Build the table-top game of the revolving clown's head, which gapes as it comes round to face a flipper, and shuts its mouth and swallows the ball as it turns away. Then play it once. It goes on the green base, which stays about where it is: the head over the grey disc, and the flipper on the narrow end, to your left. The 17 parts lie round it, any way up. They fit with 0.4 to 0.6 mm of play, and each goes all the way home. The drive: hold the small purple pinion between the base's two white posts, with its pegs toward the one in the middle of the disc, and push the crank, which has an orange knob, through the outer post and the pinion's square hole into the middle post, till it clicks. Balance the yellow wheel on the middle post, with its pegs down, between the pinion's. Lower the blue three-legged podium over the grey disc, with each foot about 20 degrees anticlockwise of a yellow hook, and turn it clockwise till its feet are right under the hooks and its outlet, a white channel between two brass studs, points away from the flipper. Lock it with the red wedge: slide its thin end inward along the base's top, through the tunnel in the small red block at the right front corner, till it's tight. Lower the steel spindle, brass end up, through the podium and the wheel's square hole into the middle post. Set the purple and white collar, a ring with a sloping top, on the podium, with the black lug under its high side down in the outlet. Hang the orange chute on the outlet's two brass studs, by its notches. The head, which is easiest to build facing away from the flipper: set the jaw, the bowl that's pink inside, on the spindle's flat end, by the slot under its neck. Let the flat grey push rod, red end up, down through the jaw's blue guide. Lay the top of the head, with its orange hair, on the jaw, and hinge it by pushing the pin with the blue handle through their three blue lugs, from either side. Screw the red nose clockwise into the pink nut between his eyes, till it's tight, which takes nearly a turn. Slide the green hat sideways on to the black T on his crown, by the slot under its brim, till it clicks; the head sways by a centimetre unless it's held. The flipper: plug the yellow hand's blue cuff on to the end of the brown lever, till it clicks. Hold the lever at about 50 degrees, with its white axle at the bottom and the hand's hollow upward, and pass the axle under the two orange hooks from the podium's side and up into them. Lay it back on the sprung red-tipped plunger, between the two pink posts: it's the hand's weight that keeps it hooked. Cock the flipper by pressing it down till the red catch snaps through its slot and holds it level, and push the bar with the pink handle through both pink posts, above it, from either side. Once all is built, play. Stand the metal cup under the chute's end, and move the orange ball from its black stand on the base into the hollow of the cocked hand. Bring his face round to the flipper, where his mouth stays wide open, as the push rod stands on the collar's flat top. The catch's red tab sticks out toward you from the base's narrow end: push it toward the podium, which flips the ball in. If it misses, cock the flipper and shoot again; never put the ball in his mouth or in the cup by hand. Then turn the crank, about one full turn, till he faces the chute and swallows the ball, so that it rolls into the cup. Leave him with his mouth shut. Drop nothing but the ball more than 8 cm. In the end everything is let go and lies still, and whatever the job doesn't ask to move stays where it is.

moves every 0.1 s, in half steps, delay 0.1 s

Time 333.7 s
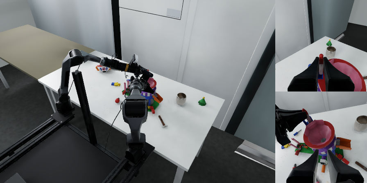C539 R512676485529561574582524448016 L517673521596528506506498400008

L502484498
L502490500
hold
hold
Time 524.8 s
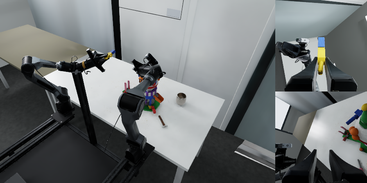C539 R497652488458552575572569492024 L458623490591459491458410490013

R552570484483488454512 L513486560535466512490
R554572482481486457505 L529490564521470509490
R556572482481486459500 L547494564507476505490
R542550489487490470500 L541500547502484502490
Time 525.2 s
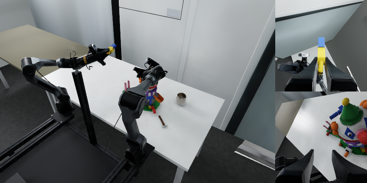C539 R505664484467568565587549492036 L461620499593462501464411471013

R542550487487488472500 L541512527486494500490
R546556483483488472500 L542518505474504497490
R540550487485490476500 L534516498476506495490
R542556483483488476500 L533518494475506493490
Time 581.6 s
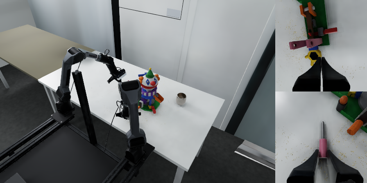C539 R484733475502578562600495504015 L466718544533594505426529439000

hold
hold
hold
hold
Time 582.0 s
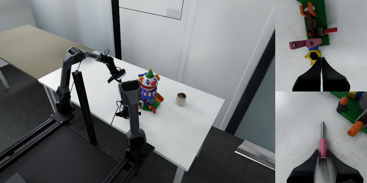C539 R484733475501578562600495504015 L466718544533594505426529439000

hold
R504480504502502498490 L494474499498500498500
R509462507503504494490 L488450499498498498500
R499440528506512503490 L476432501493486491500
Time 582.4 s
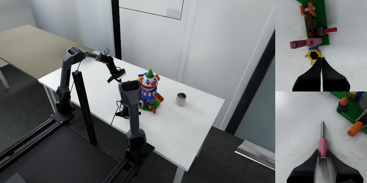C539 R484730475502578562600494503015 L465715544534594504427529439000

R483426546511518513490 L470428502488476482500
R467432561513524524490 L467444506484468478500
R460444564513526528490 L468464500480466478500
R471466545510520521490 L478484495484476484500
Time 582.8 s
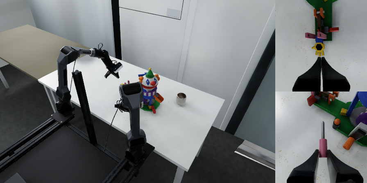C539 R481719485503574567599505490015 L460703546543590505440533427000

R468474547510520521490 L478488499484476482500
R464478552509522525490 L475484505486470480500
R458478564512528532490 L475482511487466476500
R458478566514532534490 L472480519489462477500
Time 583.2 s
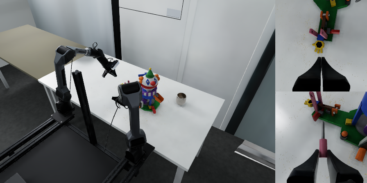C539 R475715494501570571596520479015 L456700547551586505455531416000

R460482564514532534490 L476486517490468479500
R460486564514532532490 L480490514492472483500
R461488562512532534490 L489496507495484489500
R459490560512532534490 L496500504499492494500
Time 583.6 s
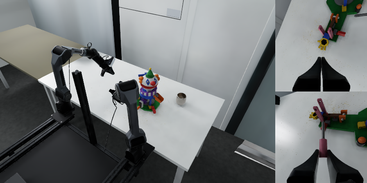C539 R468712505501564576585539465015 L453698550558581510472531409000

R459494556512532534490
R462498552512530534490
R476500533507522523490 L498504500
R480502530508520521490
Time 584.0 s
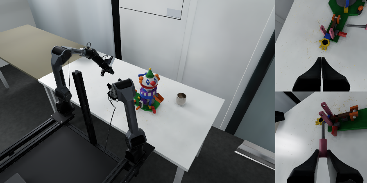C539 R462712514502560580570556456015 L453697550558580511473532409000

R480504530506518519490
R482504532506518519490
R487504523505512513490
R494506517505508509490
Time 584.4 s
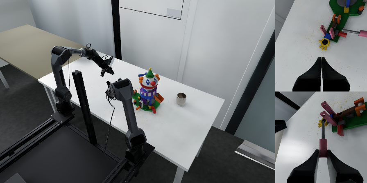C539 R459712519504558581560564452015 L453698550559580511474531409000

R500508514504506504490
R502508514502504502490
R504506517502504502490
R506506517
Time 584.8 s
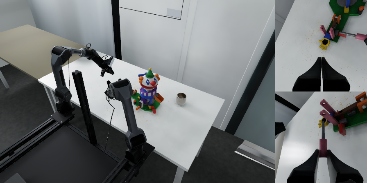C539 R459713521504558582556567450015 L453698550559580511474531409000

R508508517502504502490
R507506513
R503504506
hold
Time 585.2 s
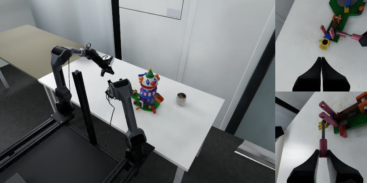C539 R460714523504557582553568450015 L453698550559580511474531409000

hold
hold
R504504504
R507504509500496496490
R509502511
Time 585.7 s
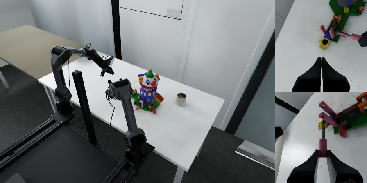C539 R460715524504557582554568450015 L453698550559580511474531409000

R509504513500496498490
R509504513
R509502513
R507502507
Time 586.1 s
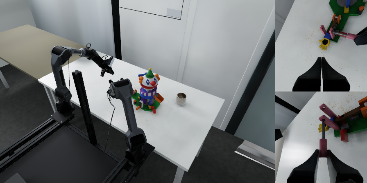C539 R462715526504557582556567451015 L453698550559580511474531409000

R507502509
R511502513
R511502511
R509502507
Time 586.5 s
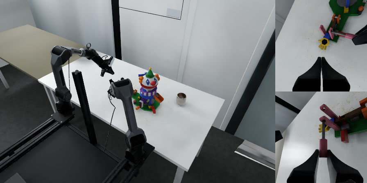C539 R462715527503557582555568451015 L453698550559580511474531409000

R507504505
R507504505
R507504505
R507504505
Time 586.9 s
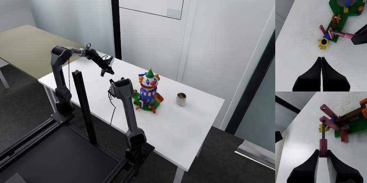C539 R463715527503557582555568451015 L453698550559580511474531409000

R506504503
R504502502
R504502500
hold
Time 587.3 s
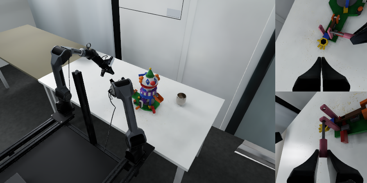C539 R463715527503557582556568452015 L453698550559580511474531409000

hold
hold
R498502500502504498490
R494504497506506497490
R492504497508510497490
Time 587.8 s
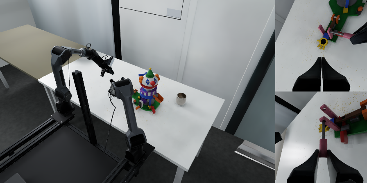C539 R463715528504556583556567452015 L453698550559580511474531409000

R490504497508512497490
R491500495506510501490
R491498495504506502490
R493496495
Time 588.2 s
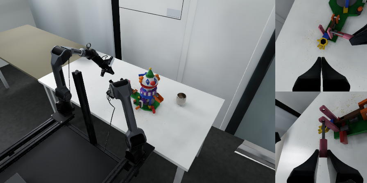C539 R463716528509553584556567452015 L453698550559580511474531409000

R493496495
R493496495
R493496495
R493496495
R493496495
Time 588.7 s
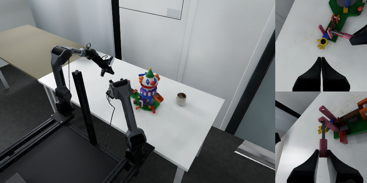C539 R463716528510553584554568451015 L453698550559580511474531409000

R495498495
R496498498
hold
hold
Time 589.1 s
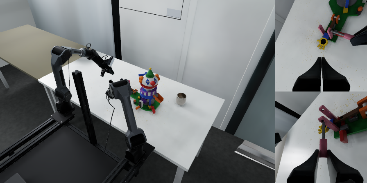C539 R462716527510553584554568451016 L453698550559580511474531409000

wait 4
R500494502
R500492502
R500492502
R498492502
R498494502
R498494504
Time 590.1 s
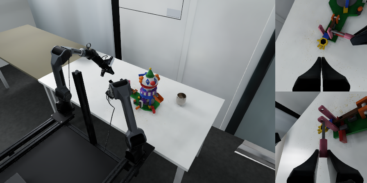C539 R463716527510553584554568451016 L453698550559580511474531409000

R498494504
R498494502
R498494502
R498496502
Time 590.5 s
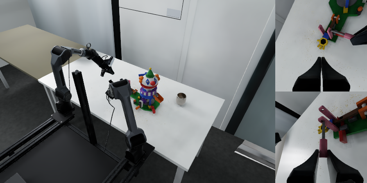C539 R463715527510553584554568451016 L453698550559580511474531409000

R498498502
hold
hold
hold
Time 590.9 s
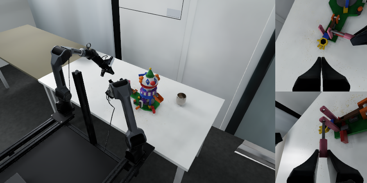C539 R462715528509553584554568451016 L453698550559580511474531409000

hold
R504500504
R509500507
R507500507
R513502508
R515502510
R517502512
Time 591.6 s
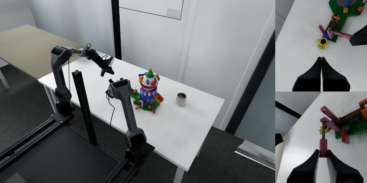C539 R463715528509553584554569451016 L453698550559580511474531409000

R516502514
R515502512
R511502509
R509502507
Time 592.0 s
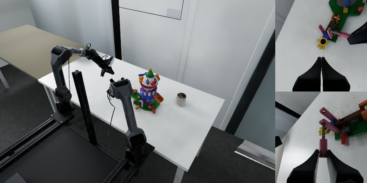C539 R464715529508554584553569451016 L453698550559580511474531409000

R507502507
R507502507
R507502507
R505500505
R504500502
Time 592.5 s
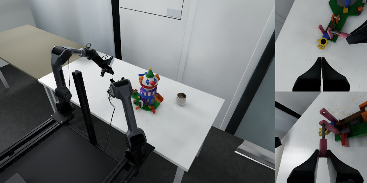C539 R464715530509553584554569451016 L453698550559580511474531409000

hold
hold
hold
hold
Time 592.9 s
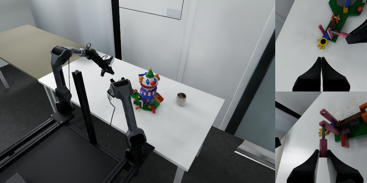C539 R465715530509553584554568451016 L453698550559580511474531409000

R505500507
R511498511
R515498514
R516498516
R514498516
R515498514
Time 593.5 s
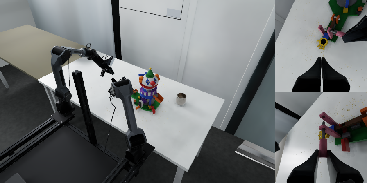C539 R467715533510553584554569451016 L453698550559580511474531409000

R511498511
R509498509
R509498509
R509498509
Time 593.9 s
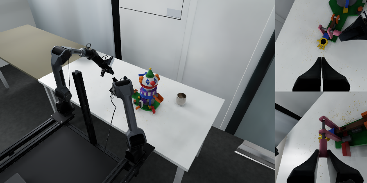C539 R469715534510553584553569451016 L453698550559580511474531409000

R509498509
R507498505
R504498502
hold
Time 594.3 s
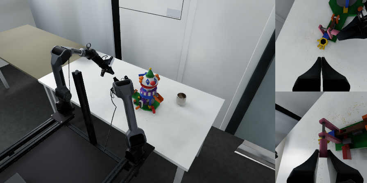C539 R470715535509553584554569451016 L453698550559580511474531409000

hold
R505498505
R507498507
R509498509
R511498509
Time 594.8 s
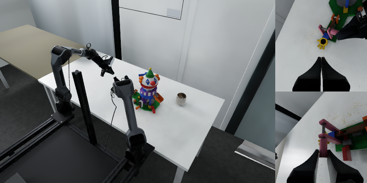C539 R470715536509553584554569451016 L453698550559580511474531409000

R507498507
R504498504
hold
R504498502
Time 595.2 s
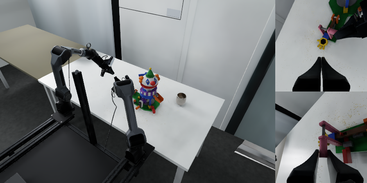C539 R471715537509553584554569451016 L453698550559580511474531409000

R504498502
R504500502
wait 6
R502500500500500498514
R502498500500500498512
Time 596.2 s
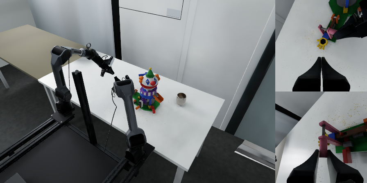C539 R471715537509553584554569451018 L453698550559580511474531409000

R500500500500502498508
R495506493
R491508493
R491510493
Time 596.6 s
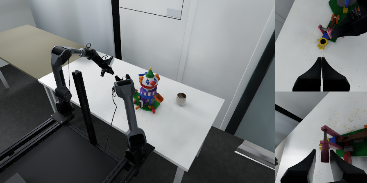C539 R473714538511552585555568452026 L453698550559580511474531409000

R490502481
R489496473
R491490471
R494484479
